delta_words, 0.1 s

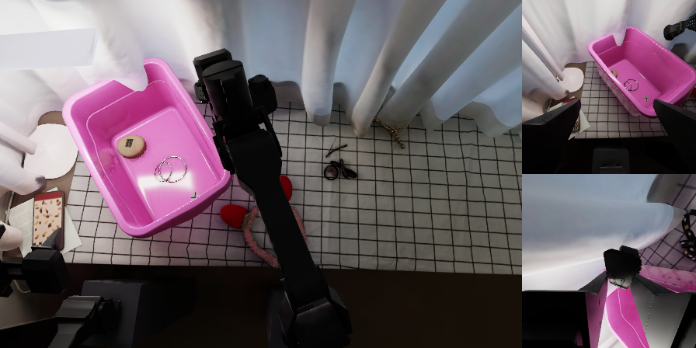R -83 585 334, -30 60 74, 20 80 -57, 21. L -353 521 55, 4 68 73, 100 0 -5, 86. Camera 859, 0 96 28, 100 0 0

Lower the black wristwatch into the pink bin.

R left 66 up 9 near 12 tipaway 5 ccw 7 tipleft 1 close 21 L right 0
